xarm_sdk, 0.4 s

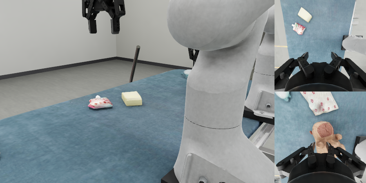R 311 -324 135, 0 0 -100, -100 -1 0, 43. L 328 251 316, -2 -1 -100, -100 -3 2, 85. Camera -160 654 346, 64 -71 -31, -74 -67 0
right.set_servo_cartesian([311.4, -324.1, 134.8, -179.9, -0.2, -89.5])
right.set_gripper_position(433)
left.set_servo_cartesian([327.9, 251.4, 316.4, 178.8, -0.5, -88.4])
left.set_gripper_position(849)

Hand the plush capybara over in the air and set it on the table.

right.set_servo_cartesian([312.5, -324.4, 135.1, -179.8, -0.2, -89.5])
right.set_gripper_position(0)
